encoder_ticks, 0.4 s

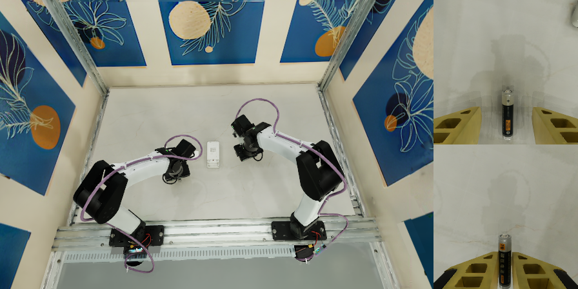R joints 34 99 67 -45 4 11, 304 -123 59, 21 6 -98, 36 -93 2, 9. L joints -37 89 47 -38 -12 -51, 243 164 25, 26 6 -96, 25 -97 1, 39. Camera -176 3 956, 51 -1 -86, -3 -100 -1
2435,3176,2814,1531,2090,2175,9,1623,3057,2581,1617,1914,1470,39

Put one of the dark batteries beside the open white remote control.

2421,3264,2811,1629,2137,2406,4,1617,3084,2580,1625,1915,1470,38
